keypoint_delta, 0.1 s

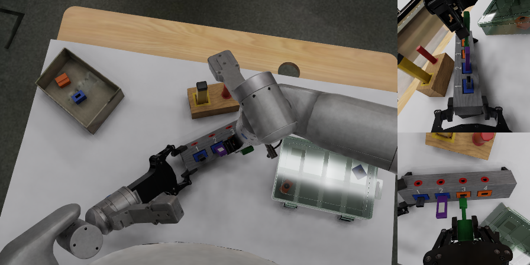R 85 836 192, -3 100 4, 90 1 44, 23. L -30 902 170, 71 36 60, 39 50 -77, 44. Camera 944, 0 97 25, 100 0 0

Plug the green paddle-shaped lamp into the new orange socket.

R499502502521500510480500490 L500500500483478534518522466
